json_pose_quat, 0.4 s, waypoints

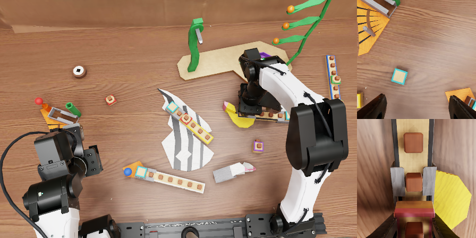R 371 -197 45, -5 1 -100, -99 15 5, 30. L 213 294 178, 48 9 -87, 17 -98 -1, 58. Camera 44 46 888, 34 -2 -94, -6 -100 0
{"right": {"position": [0.371, -0.197, 0.045], "rotation": [0.017, 0.651, -0.759, -0.021], "gripper": 0.030}, "left": {"position": [0.213, 0.294, 0.178], "rotation": [0.026, -0.964, -0.084, -0.253], "gripper": 0.058}}

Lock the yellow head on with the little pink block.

{"right": {"position": [0.370, -0.197, 0.043], "rotation": [-0.001, 0.651, -0.759, -0.007], "gripper": 0.000}, "left": {"rotation": [0.026, -0.964, -0.084, -0.252]}}
